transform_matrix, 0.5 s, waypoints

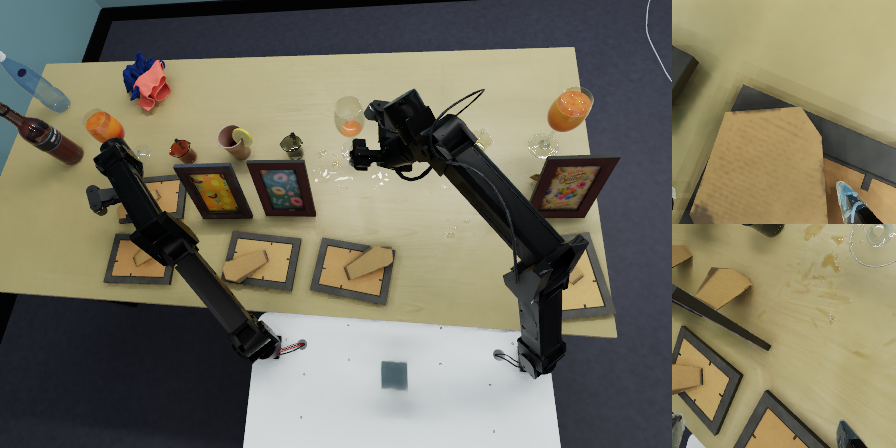R 377 61 222, 21 62 -76, 25 -78 -57, 68. L 353 727 24, -22 47 -85, 89 46 2, 82. Camera -14 11 943, 33 14 -93, 5 -99 -13
right matrix: 0.945 0.253 0.207 0.377 0.073 -0.780 0.622 0.061 0.319 -0.573 -0.755 0.222; gripper: 0.068
left matrix: -0.404 0.888 -0.220 0.353 0.753 0.459 0.472 0.727 0.520 0.025 -0.854 0.024; gripper: 0.082

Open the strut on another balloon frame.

right matrix: 0.945 0.253 0.205 0.377 0.074 -0.780 0.621 0.061 0.318 -0.572 -0.756 0.222; gripper: 0.069
left matrix: -0.399 0.891 -0.215 0.356 0.752 0.452 0.480 0.725 0.525 0.030 -0.851 0.026; gripper: 0.081
